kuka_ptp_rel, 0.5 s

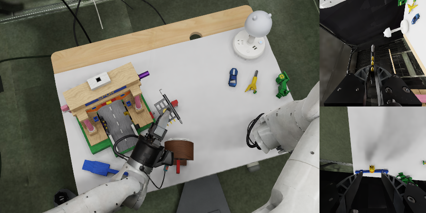R joints 5 -42 -86 -93 26 32 6, 264 -516 83, 11 -46 -88, 98 20 1, 47. L joints 61 -70 3 -76 56 40 41, 379 -136 269, 71 -66 24, 38 6 -92, 6. Camera 83 -37 1230, 31 -8 -95, -26 -96 0

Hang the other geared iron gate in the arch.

R: PTP_REL {A1 -1.25, A2 -0.20, A3 0.25, A4 1.02, A5 -0.38, A6 -0.17, A7 -0.35}
R: GRIP(47.8)
L: GRIP(0.0)
